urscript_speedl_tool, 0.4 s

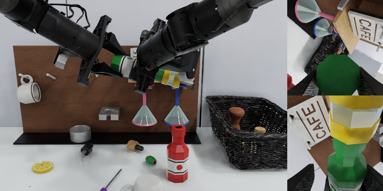R -12 119 667, -38 40 84, -27 82 -51, 63. L -56 121 675, 71 53 46, 27 -81 51, 44. Camera 355, 0 28 96, 100 0 0

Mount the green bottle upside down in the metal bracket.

speedl(in_tool([0.001, 0.004, -0.053, 0.00, 0.00, 0.00]), a=5) # right
rq_move(92) # right
speedl(in_tool([-0.001, -0.002, 0.004, 0.00, 0.00, 0.00]), a=5) # left
rq_move(172) # left
